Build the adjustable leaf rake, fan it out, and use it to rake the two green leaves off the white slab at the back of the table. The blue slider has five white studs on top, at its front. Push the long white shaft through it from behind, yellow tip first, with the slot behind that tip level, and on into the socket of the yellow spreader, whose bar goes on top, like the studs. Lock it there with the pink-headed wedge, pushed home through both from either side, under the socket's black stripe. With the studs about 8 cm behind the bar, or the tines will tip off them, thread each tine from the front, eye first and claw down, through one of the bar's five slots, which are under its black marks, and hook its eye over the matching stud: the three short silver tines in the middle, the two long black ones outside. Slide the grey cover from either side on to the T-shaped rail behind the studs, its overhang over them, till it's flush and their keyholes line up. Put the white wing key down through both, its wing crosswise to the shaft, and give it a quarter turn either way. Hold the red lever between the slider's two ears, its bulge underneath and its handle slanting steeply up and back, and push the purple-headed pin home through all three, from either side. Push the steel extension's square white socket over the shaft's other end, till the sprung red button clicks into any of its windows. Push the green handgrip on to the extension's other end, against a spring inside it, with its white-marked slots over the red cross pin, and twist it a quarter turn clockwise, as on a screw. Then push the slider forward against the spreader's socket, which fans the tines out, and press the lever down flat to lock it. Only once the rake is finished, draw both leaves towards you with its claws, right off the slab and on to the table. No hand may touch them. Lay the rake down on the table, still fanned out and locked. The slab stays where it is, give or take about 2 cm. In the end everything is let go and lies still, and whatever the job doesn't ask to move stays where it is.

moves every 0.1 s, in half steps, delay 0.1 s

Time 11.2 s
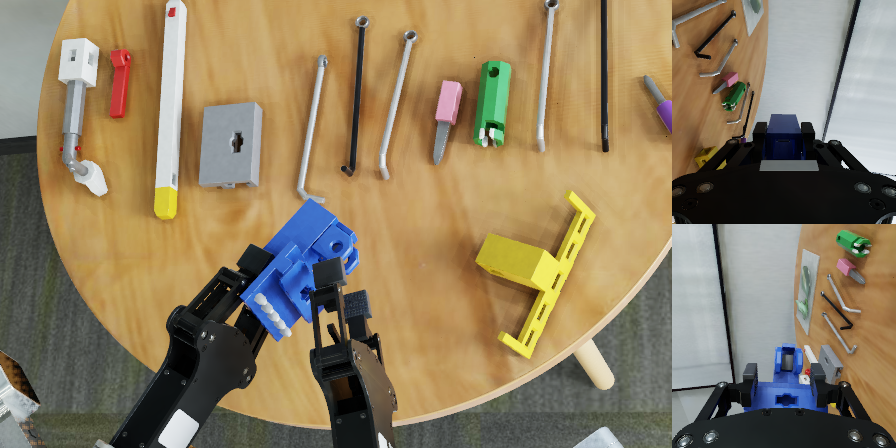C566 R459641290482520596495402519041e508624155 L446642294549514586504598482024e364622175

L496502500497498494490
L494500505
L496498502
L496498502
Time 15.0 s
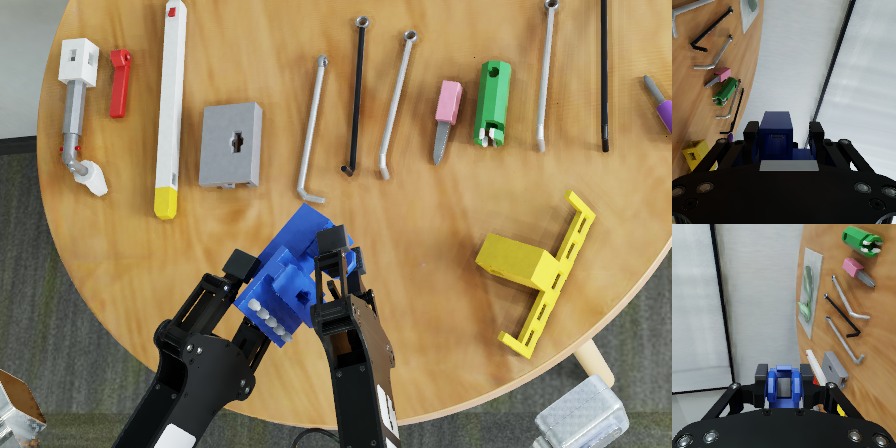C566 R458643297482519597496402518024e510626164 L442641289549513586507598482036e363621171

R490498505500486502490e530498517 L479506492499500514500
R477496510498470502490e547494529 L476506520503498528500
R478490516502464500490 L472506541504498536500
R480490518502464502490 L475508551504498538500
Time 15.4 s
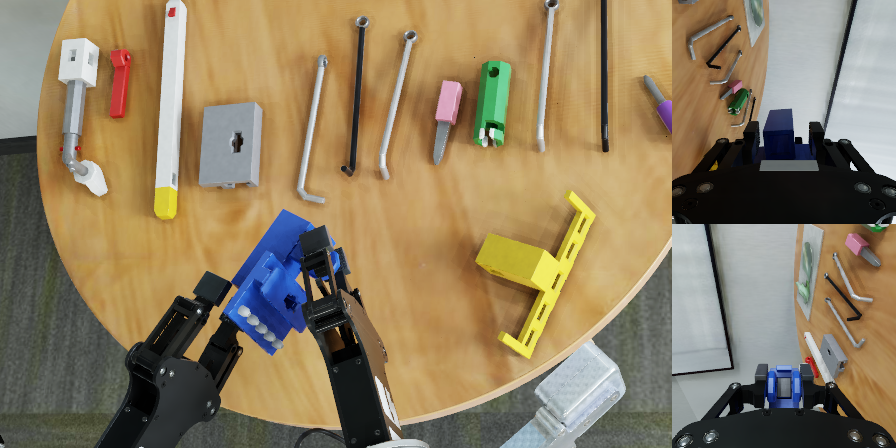C566 R453643298465519592495402519024e516625168 L437643291545520587491598482036e359619171

R480494518502464502490 L475508555504500538500
R480492518504464502490 L475514555502500538500
R480492518504462504490 L475516555502500540491
R480492518505462506490 L477520555502502540491
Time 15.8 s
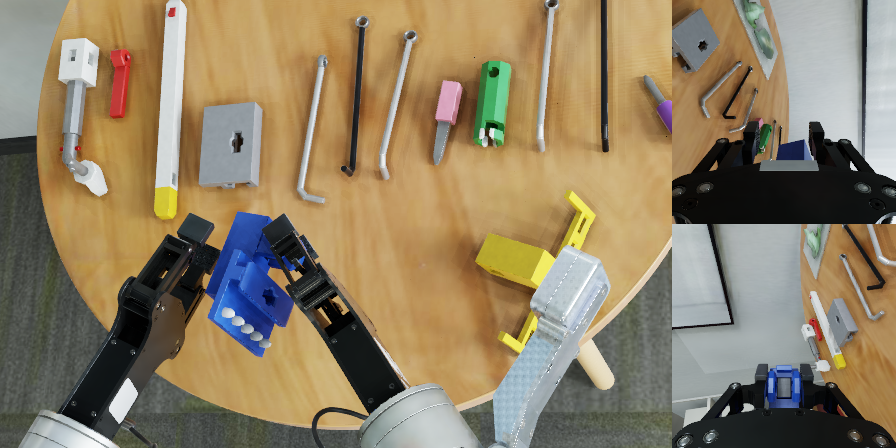C566 R447643300440517578493402516024e523623177 L432644303537529588465592484034e358620182

R480492520507464505490 L477524555502504538494
R478494518507464505490 L476526557500504538500
R478494518507464505490 L473528555498504540500
R478494520507464505490 L474526557498504540500
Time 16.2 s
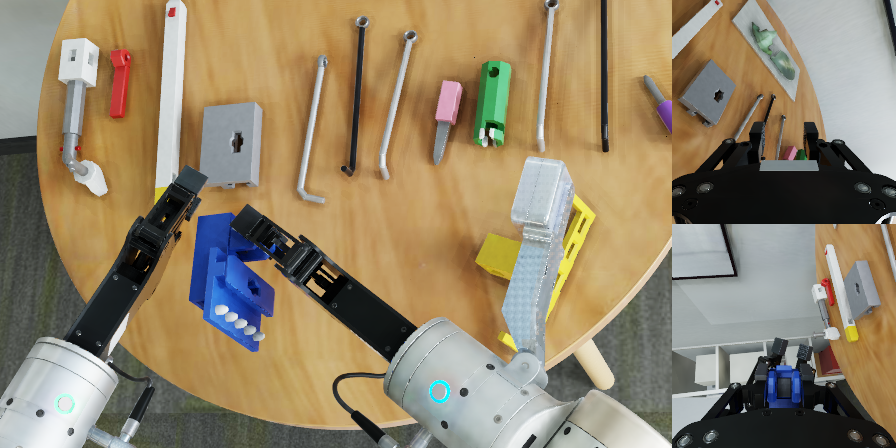C566 R442642302421511560494401510024e526620190 L427649314530538587441579486029e357620193

R488494519508470503490 L473528555498504540500
R500494518510474501490 L473526555498506540500
R533496513511490491490 L475526551496506537500
R561498512512504483490 L475524547497506532500
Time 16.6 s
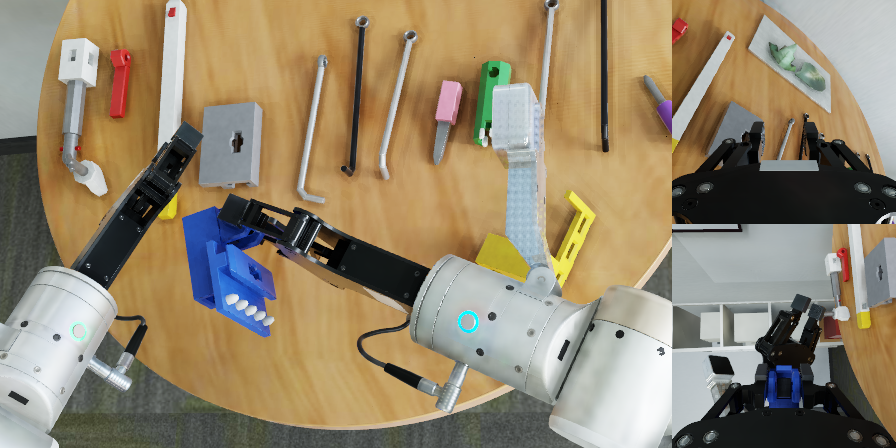C566 R443642305412509546492400503024e528616200 L423653324522546586421561488029e357618204

R563500504513506485490 L479520536496504524500
R564500500513508485490 L479522534496504524500
R568498499512510483490 L481522536497504526500
R576500500512510481490 L481524536495504527500
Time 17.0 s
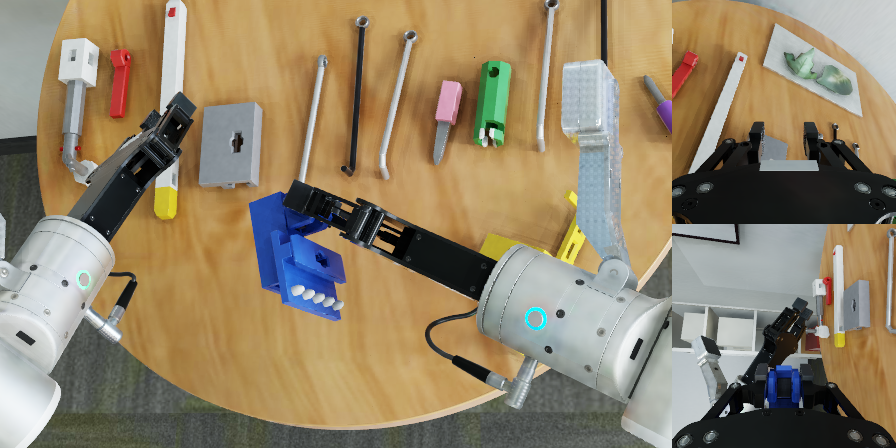C566 R456642305416515552479402495024e534613197 L419657332517551584412546490029e359615213

R544500500507504487490 L478530542493508531500
R514498501 L473536551494510537500
R498496498 L473536553493508535500
R498496500 L478534544493508529500
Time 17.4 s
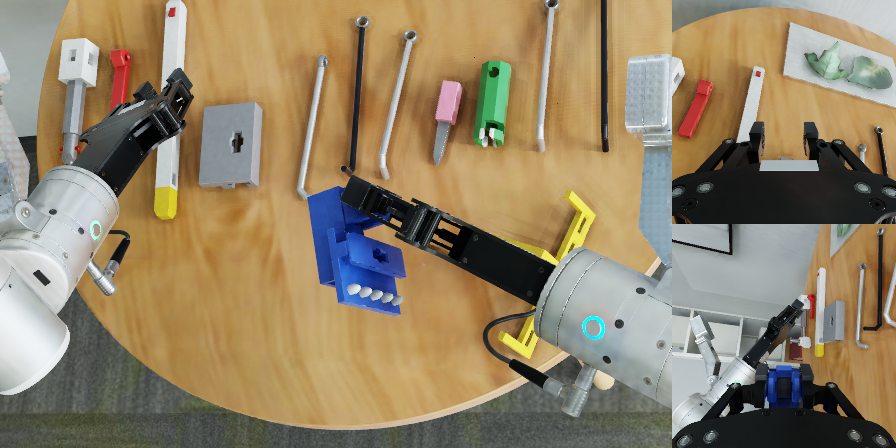C566 R462643305418518555474404493024e538612195 L415663341509558581403524494029e362612222

R498496500 L481528534494506523500
L486518518495502515500
L491516513497504512500
L489518515497504512500
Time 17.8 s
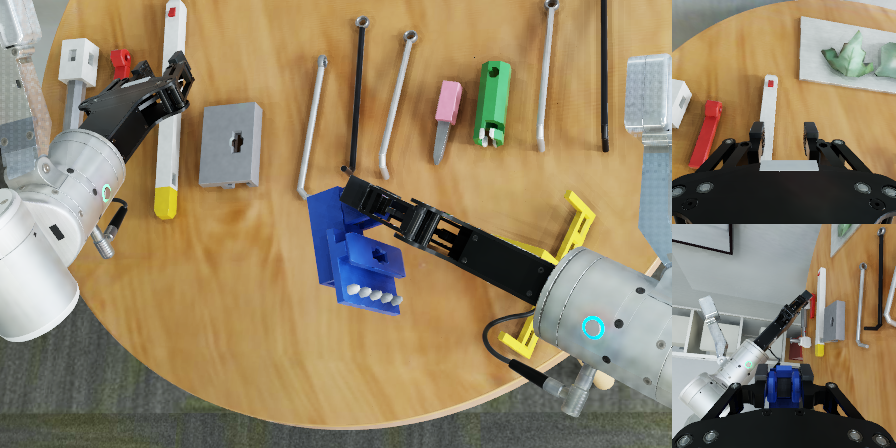C566 R462643305418518555474404493024e538612195 L412666346505561579401513497029e365609228

L489518515495504513500
L491514513495502511500
L491512513497502510500
L493512511497502508500
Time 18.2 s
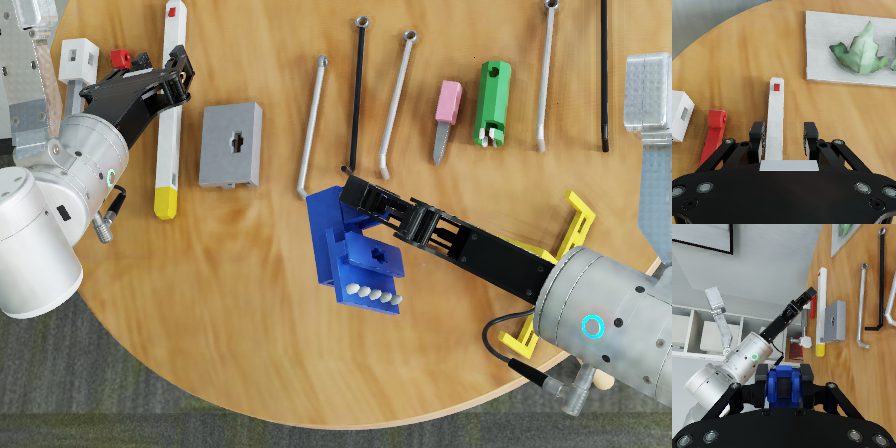C566 R462642305418518554474404493024e538612195 L411668350503563578400506499029e367607231

L493512509497502508500
L491512509497502510500
L494510505499502506500
L496506500
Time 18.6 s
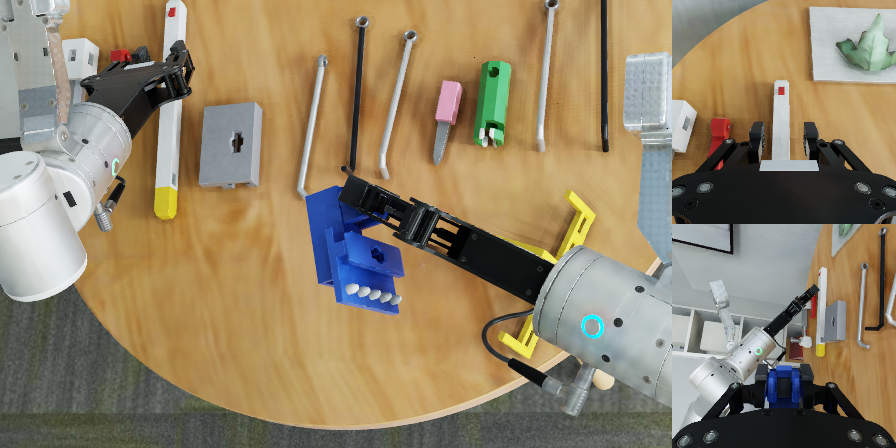C566 R462642305418518554474404493024e538612195 L410670351501564577400502500029e369606233

L496506498
L496506498
L496506498
L496504498
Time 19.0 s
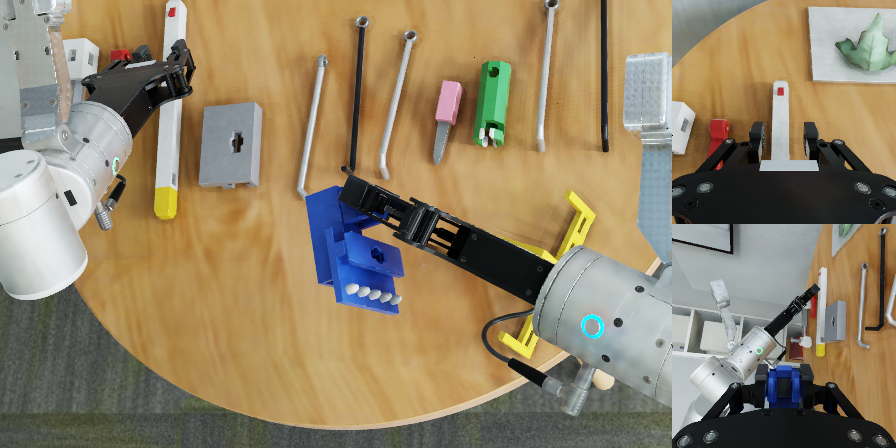C566 R462642305418518554474404493024e538612195 L410670351501564577400502500029e370605234

L496504498
L498504498
L498504498
L498502498
L498502498
L498502498
L496504498
L496504498
L496504498
L496504498
L496504498
L498502498
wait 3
L497510508
L497518514
L502516516
L503508512
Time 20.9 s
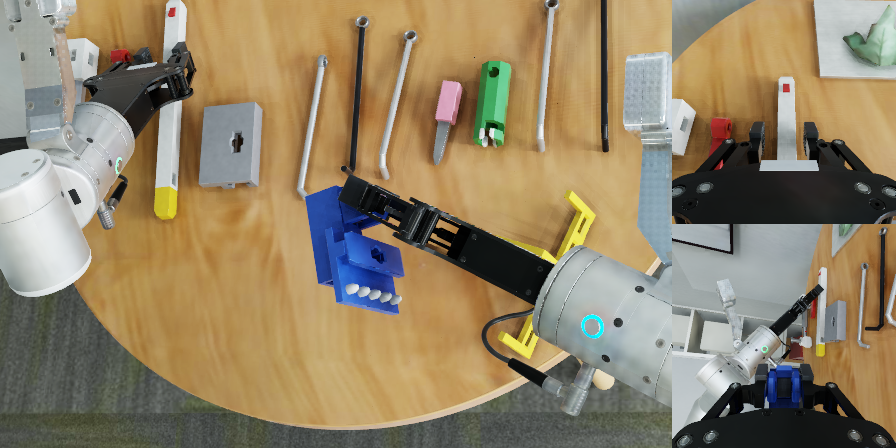C566 R462642305418518554474404493024e538612195 L409673353501564577400501500029e371605235

L503506510
L503506512
L503508514
L503504510
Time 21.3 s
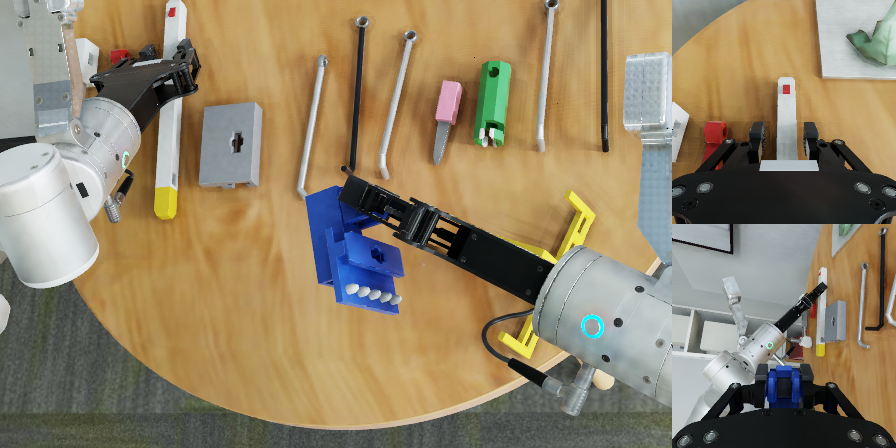C566 R462642305418518554474404493024e538612195 L409675355501564577400501500029e374604236

L503504510500500500495
L505504510500500500495
L505500508500500500473
L504498504502500500475
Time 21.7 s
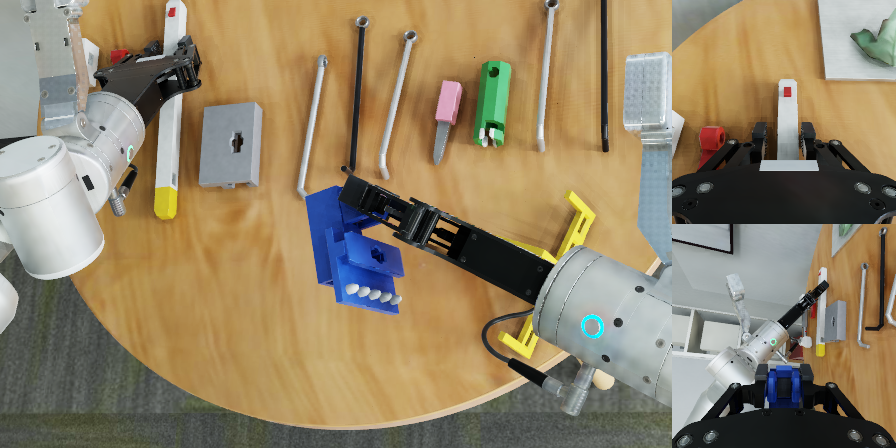C566 R462642305418518554474404493024e538612195 L409676356500564577400501500015e377603238

L504498502502500500486
L504500502500502500487
L504500500500502500487
L502500500500500500487
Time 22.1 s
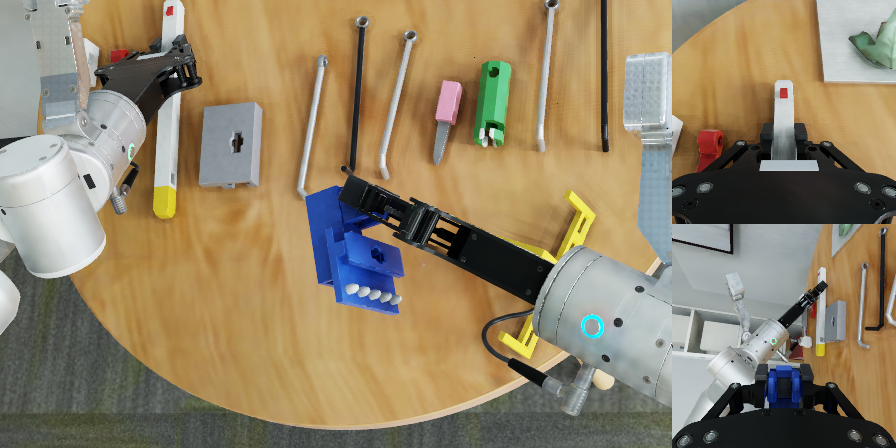C566 R462642305418518554474404493024e538612195 L409676357501564577400500500014e376603238

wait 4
L500464500
L500428500
L504422504505498489490
L510440499508496481490
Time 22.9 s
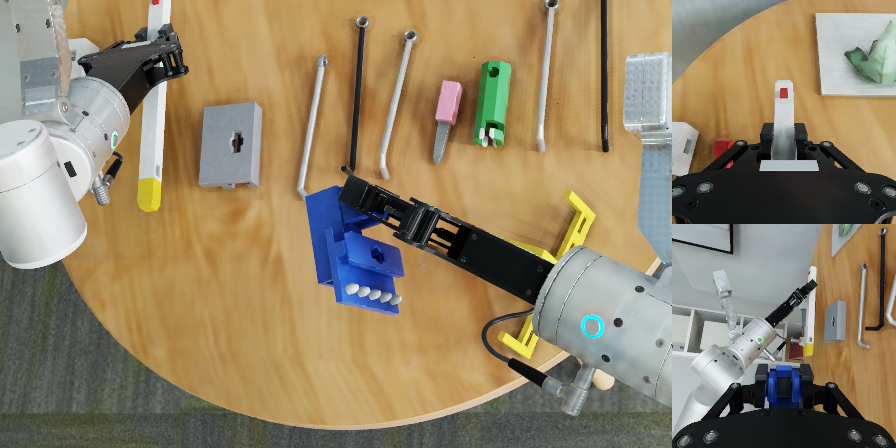C566 R462642305418518554474404493024e538612195 L410666357501563577400503499014e372603236

L507468493509492473490
L507478493513488467490
L509486489511488465490
L509486489510490463490
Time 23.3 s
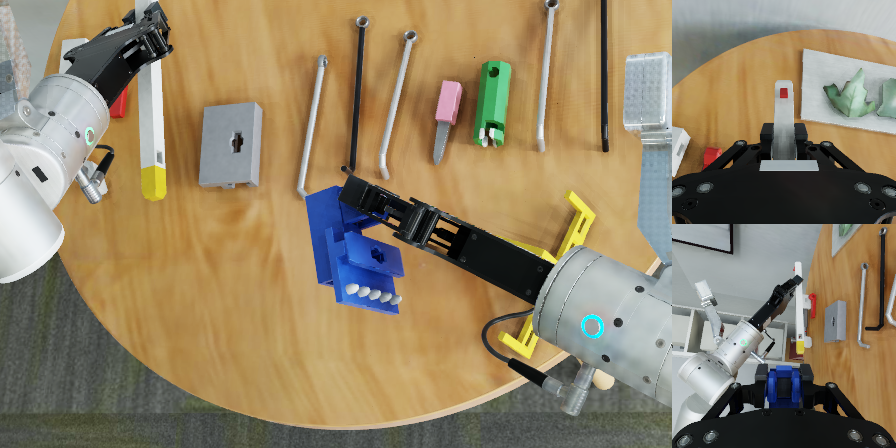C566 R462642305418518554474404493024e538612195 L411661355508556582403524493014e368607231

L507482491510490463490
L505484489508490463490
L509484491508492463490
L507484491508492463490
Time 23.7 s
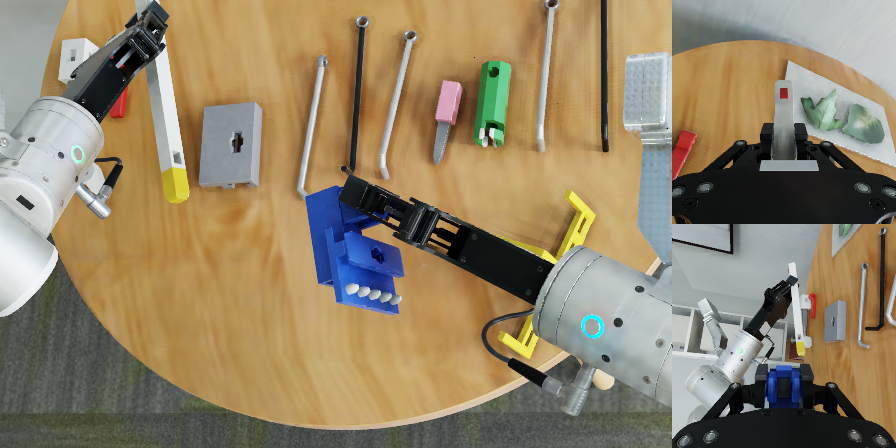C566 R462642305418518554474404493024e538612195 L413657353516547587414550489014e366611226

L507484491508494463490
L511482489508494461490
L509484489506494461490
L509484491506496461490
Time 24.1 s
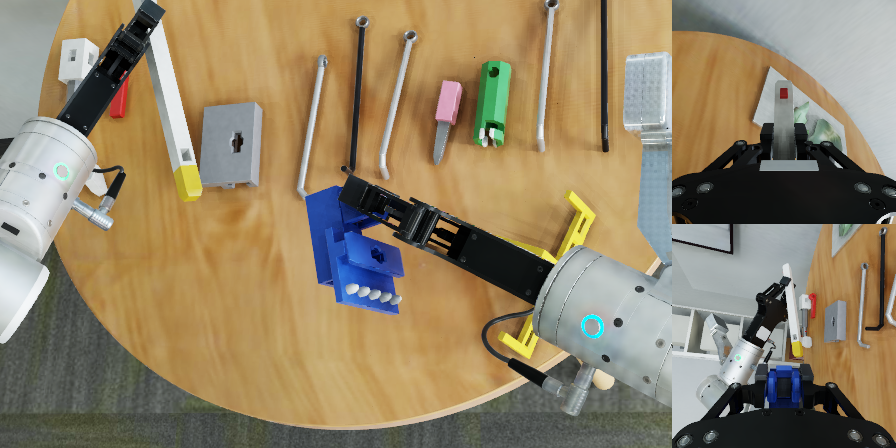C566 R462642305418518554474404493024e538612195 L415654351524537590431571489014e367614220

L507482491506496461490
L507482491504496461490e517518472
L509484491504498461490
L507482491504498459490
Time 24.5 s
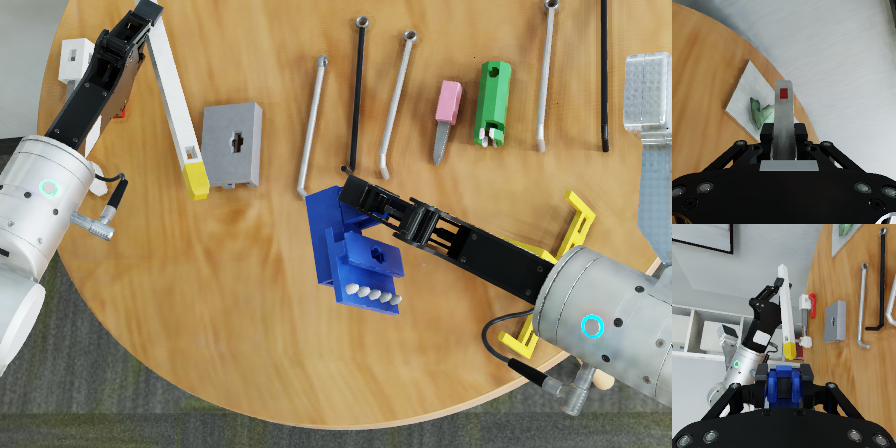C566 R462642305418518554474404493024e538612195 L417650350531526591454588491014e369617215

L505486491502500462490
L507486491502500462490
L507484491502502462490
L507484491502502462490
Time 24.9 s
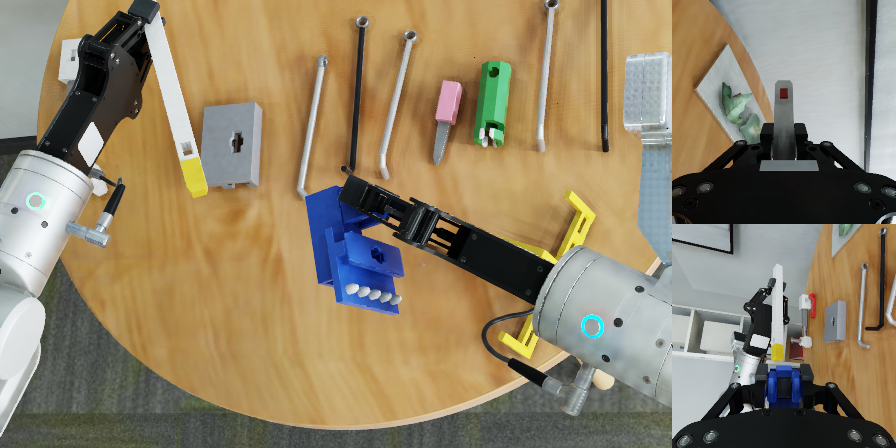C566 R462642305418518554474404493024e538612195 L419647348538515591480598492014e372619212

L505484491502502462490
L507486491500504460490
L501492494500502478490
hold
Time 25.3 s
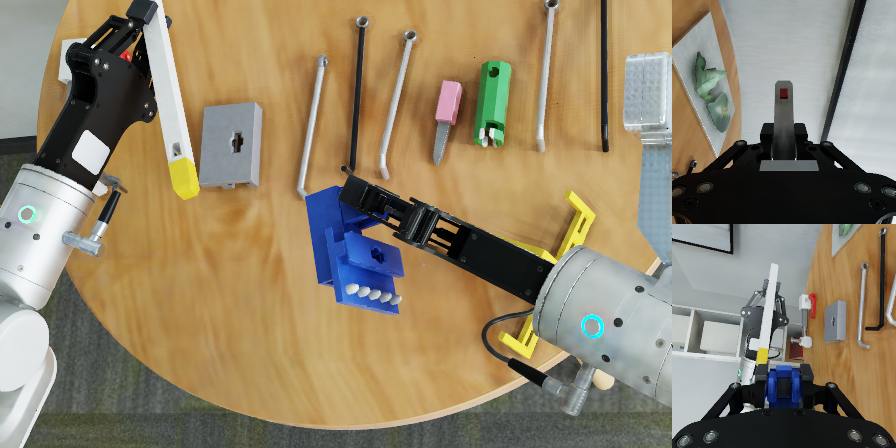C566 R462642305418518554474404493024e538612195 L420645346542505591503600493014e374620211

hold
L500496502
hold
hold
L500496502
L500496502
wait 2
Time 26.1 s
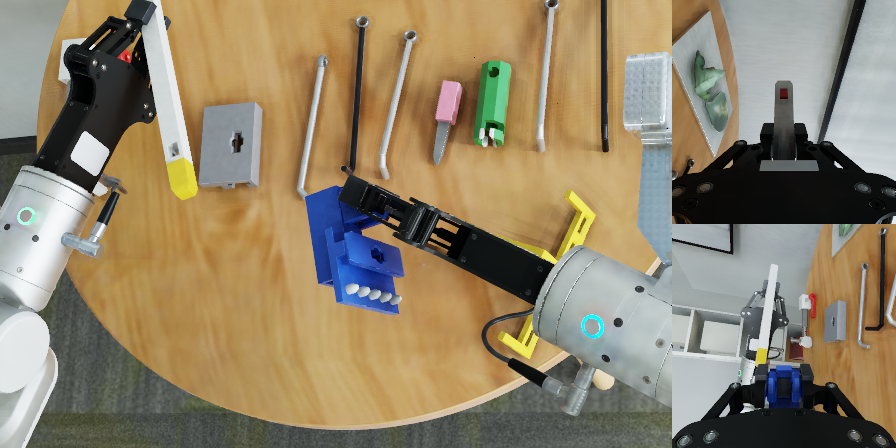C566 R462642305418518554474404493024e537612195 L420644346542505591503600493014e374620211

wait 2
R470500501495496509490
R440498502490494517490
R448498501493494515490
R452500501493494513490
R452502503491494513490
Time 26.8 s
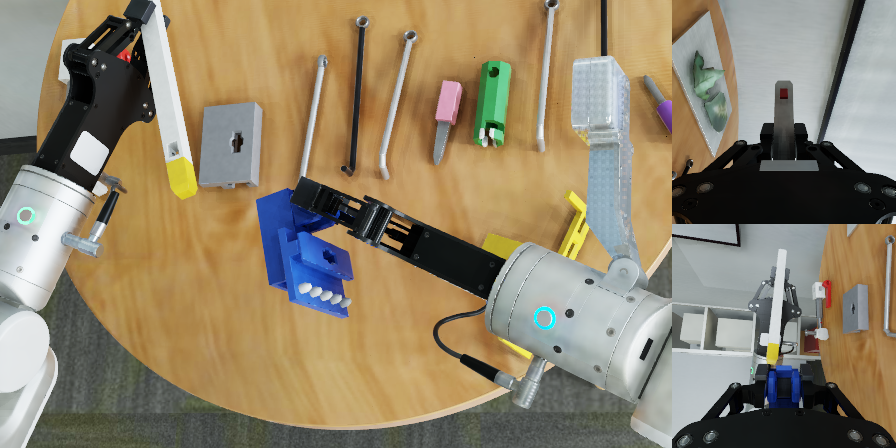C566 R453642306415513550484401497024e533614199 L420644346542505591503600493014e374620211

R446500501491492513490
R470500501495496507490
R478500502495496507490
R476502500495496507490
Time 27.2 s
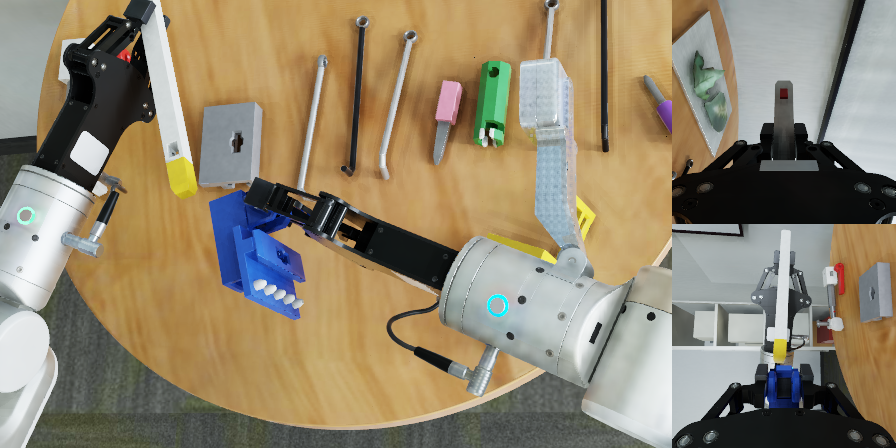C566 R445641306412509546491400501024e528615202 L420644346542505591503600493014e374620211

R474500501495496507490
R478500500496496504490
R482502502496498504490
R484502502
